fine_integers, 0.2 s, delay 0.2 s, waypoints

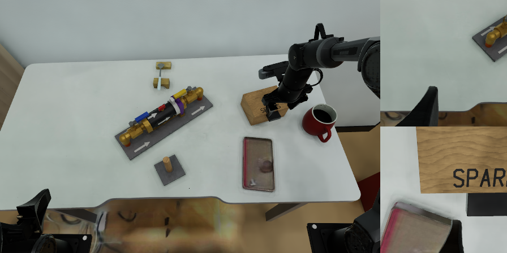R 386 -267 108, 0 0 -100, 26 -97 0, 68. L 82 306 339, 76 2 -65, 1 -100 -2, 100. Camera -10 0 728, 48 2 -87, -3 -100 -3
38583,-26728,10751,31110,4140,40,6760,8232,30597,33945,-28330,43,-13055,9980

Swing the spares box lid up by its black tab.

38309,-26706,8101,31115,4136,42,5798,8236,30595,33952,-28329,44,-13059,9980
